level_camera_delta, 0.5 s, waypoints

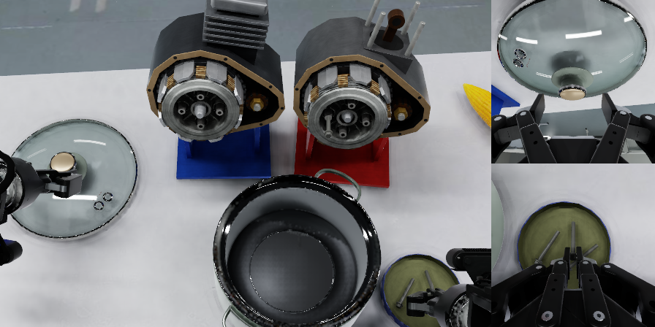R 290 865 223, 0 91 41, 100 0 -1, 10. L -313 819 412, 10 82 56, -98 -1 18, 74. Camera 902, 0 89 46, 100 0 0

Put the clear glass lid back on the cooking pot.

R499500501500500500490 L506520528501501499496
